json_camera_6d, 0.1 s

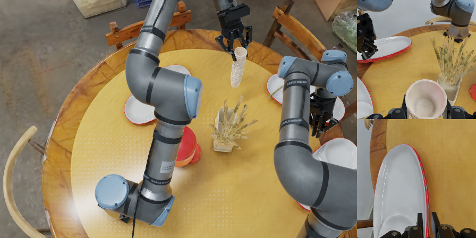R 530 57 1235, 2 86 51, -61 -39 69, 14. L 222 -227 1161, 31 92 25, -93 35 -14, 42. Camera 1316, 0 -36 -93
{"right": {"position": [0.530, 0.057, 1.235], "rotation": [-0.793, 0.321, -0.518, -0.609, -0.391, 0.691], "gripper": 0.014}, "left": {"position": [0.222, -0.227, 1.161], "rotation": [0.216, 0.185, -0.959, -0.925, 0.352, -0.140], "gripper": 0.042}}

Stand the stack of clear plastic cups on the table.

{"right": {"position": [0.530, 0.057, 1.235], "rotation": [-0.793, 0.321, -0.517, -0.608, -0.390, 0.691], "gripper": 0.014}, "left": {"position": [0.248, -0.294, 1.236], "rotation": [0.439, 0.109, -0.892, -0.678, 0.691, -0.250], "gripper": 0.002}}
